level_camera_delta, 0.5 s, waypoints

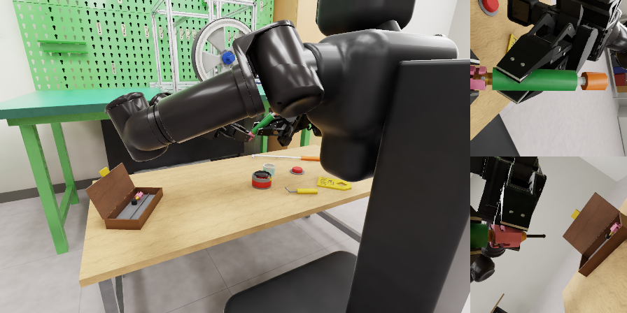R 84 184 822, -88 11 -46, 44 54 -72, 22. L 35 213 825, 91 41 0, -4 9 -99, 22. Camera 120, 0 33 94, 100 0 0

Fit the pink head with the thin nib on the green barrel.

R500501501500501500487 L504492499501501499486
